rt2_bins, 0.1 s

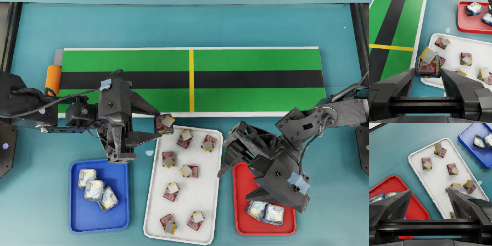R -81 -91 118, -41 53 -74, 62 76 20, 57. L 41 61 84, 8 -80 -59, -99 -11 2, 42. Camera -133 0 685, 28 0 -96, 0 -100 0

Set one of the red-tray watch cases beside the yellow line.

0 124 119 126 132 127 141 30 138 127 127 128 128 125 255
